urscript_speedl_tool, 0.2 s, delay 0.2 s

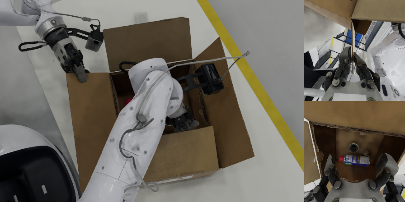R 77 858 259, 29 94 15, 33 5 -94, 114. L -179 858 338, 55 16 -82, 38 -92 7, 2. Camera 1052, 0 95 31, 100 0 0

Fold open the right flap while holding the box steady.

speedl(in_tool([0.003, 0.111, -0.092, 0.15, 0.17, -0.07]), a=5) # right
rq_move(1) # right
speedl(in_tool([0.000, 0.000, 0.000, 0.00, 0.00, 0.00]), a=5) # left
rq_move(255) # left
